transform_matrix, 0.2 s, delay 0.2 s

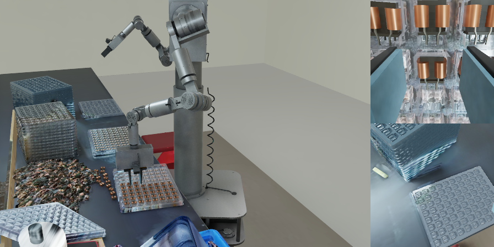R 528 -415 404, 72 -3 -69, -1 -100 3, 82. L 218 533 43, 0 1 -100, 95 30 0, 34. Base. Camera -59 2133 885, 4 -94 -34, -100 -4 0
right matrix: 0.692 -0.011 0.722 0.528 0.012 -1.000 -0.027 -0.415 0.722 0.028 -0.692 0.404; gripper: 0.082
left matrix: -0.298 0.955 -0.003 0.218 0.955 0.298 0.010 0.533 0.011 0.000 -1.000 0.043; gripper: 0.034
base: 0.000 0.000 0.000

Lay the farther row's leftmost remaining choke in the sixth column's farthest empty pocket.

right matrix: 0.693 -0.012 0.721 0.528 0.012 -1.000 -0.028 -0.415 0.721 0.028 -0.692 0.404
left matrix: -0.292 0.956 0.005 0.222 0.956 0.292 0.006 0.530 0.004 0.007 -1.000 0.054; gripper: 0.035
